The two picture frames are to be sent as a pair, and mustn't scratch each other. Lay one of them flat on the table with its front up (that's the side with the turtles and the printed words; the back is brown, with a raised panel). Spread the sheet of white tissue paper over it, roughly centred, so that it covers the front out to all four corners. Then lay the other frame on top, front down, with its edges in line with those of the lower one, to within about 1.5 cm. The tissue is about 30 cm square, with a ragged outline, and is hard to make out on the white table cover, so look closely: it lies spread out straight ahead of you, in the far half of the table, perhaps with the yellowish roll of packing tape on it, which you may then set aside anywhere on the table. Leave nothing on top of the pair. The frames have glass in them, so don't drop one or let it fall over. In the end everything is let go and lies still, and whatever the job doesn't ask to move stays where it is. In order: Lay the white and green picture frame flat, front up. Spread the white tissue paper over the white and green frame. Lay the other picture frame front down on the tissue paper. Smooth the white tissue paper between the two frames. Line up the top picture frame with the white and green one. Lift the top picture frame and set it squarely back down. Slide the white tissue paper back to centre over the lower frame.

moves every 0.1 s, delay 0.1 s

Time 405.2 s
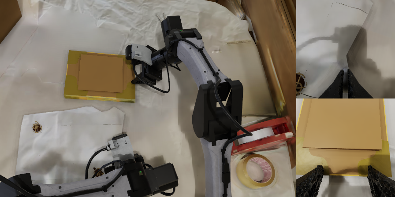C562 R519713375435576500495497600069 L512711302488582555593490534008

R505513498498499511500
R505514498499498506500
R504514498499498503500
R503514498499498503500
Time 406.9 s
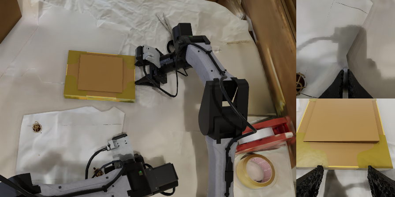C562 R522714376425566499497498600069 L512711302488582555593490534008

R499507498
R499507498
R499507498
R499507498
R500506498 L499500500499500501523
R501506497 L498501499499500501523
R503506497 L496495498499500502517
R505505497 L495491497498500503500
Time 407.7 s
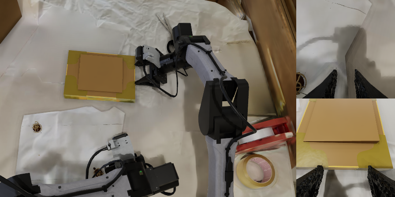C562 R522715376425566499497498600069 L513711302489582555593490534030

R507505496 L496478500498502501500
R509505496500501497500 L498467503498504498500
R509505496499502496500 L495463513497508492500
R509502497499502495500 L492459525497511487500
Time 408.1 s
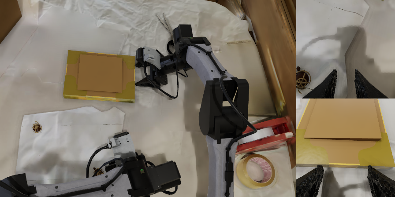C562 R523716375425566498496498600069 L513707302490583554594490533030

R507495501501502496500 L484469535497513484500
R507497501501502495500 L481485538497514483500
R507497501501502494500 L485498534497516484500
R506497501501502494500 L489501532497516484500
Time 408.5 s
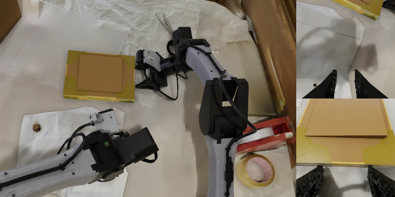C562 R523717374425566498496499600069 L503697312503587550594481528030

R506497501501502494500 L490498532498516482500
R505497501501502495500 L489495532499515481500
R505497501501502495500 L496492524501513484500
R505497501501502495500 L496492524502513484500
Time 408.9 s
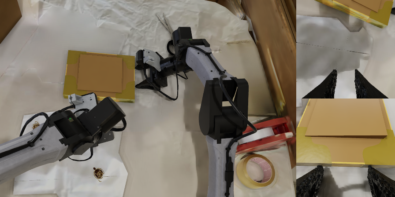C562 R523717374425566498496499600069 L494700321516589542593473523030

R505497501501502495500 L493493525501514484500
R505497501501502495500 L486495528500514483500
R505497501501502495500 L489492525501511486500
R505497500501502495500 L491493524502511485500
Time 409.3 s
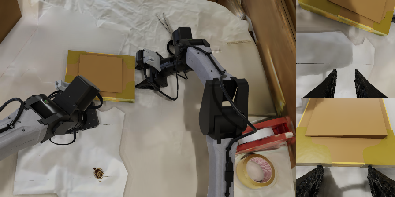C562 R523717374425566498496499600069 L486701329527589537591464519030

R505497500501502495500 L491494524501513484500
R505497500501502495500 L487496528500513482500
R505497501501502495500 L489497526501510486500
R505497501501502495500 L492500527501511486500
